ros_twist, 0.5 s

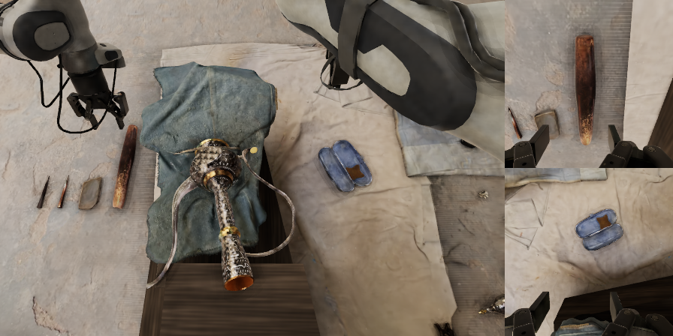R 572 -342 389, 0 -7 -100, -100 1 0, 69. L 600 220 149, -40 1 -92, 0 -100 -1, 68. Camera 165 -211 872, 39 4 -92, 1 -100 -4

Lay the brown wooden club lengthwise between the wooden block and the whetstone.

finished: true
